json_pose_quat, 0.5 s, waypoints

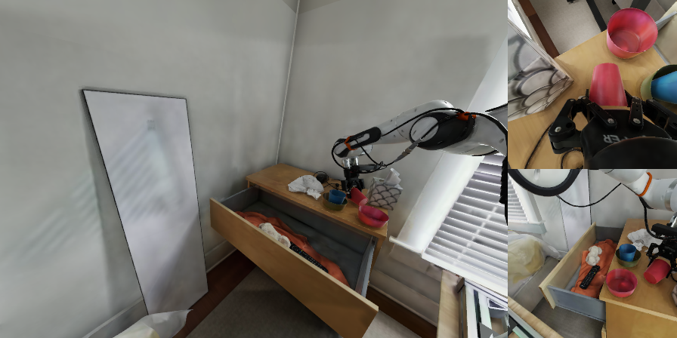R 485 -431 34, -44 16 -88, 35 94 0, 75. Camera 245 522 461, 72 -60 -36, -62 -78 8
{"arm": {"position": [0.485, -0.431, 0.034], "rotation": [0.238, -0.172, -0.955, -0.041], "gripper": 0.075}}

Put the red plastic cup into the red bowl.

{"arm": {"position": [0.465, -0.413, 0.130], "rotation": [0.183, -0.262, -0.947, 0.017], "gripper": 0.036}}
